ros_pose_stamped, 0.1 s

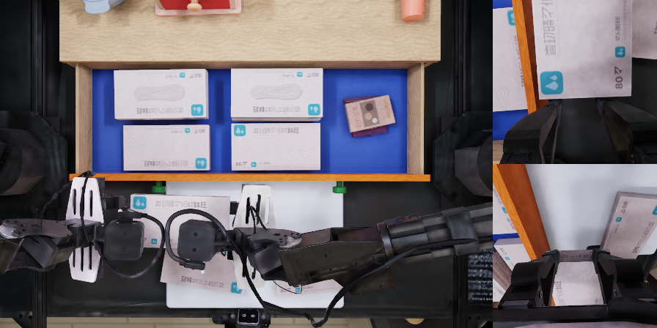R -102 23 130, 3 34 -94, -100 7 0, 34. L -94 212 128, 0 -34 -94, -100 3 -1, 34. Camera 1 -3 755, -1 1 -100, 0 -100 -1
right_pose: {position: {x: -0.1024, y: 0.0229, z: 0.1302}, orientation: {x: -0.670, y: 0.721, z: 0.119, w: 0.128}}
right_gripper: {position: 0.0343}
left_pose: {position: {x: -0.0938, y: 0.2119, z: 0.1284}, orientation: {x: 0.685, y: -0.708, z: 0.124, w: 0.118}}
left_gripper: {position: 0.0345}

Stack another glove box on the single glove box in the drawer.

right_pose: {position: {x: -0.0581, y: 0.0466, z: 0.1448}, orientation: {x: -0.664, y: 0.723, z: 0.134, w: 0.137}}
right_gripper: {position: 0.0342}
left_pose: {position: {x: -0.0604, y: 0.2152, z: 0.1401}, orientation: {x: 0.698, y: -0.692, z: 0.129, w: 0.131}}
left_gripper: {position: 0.0340}
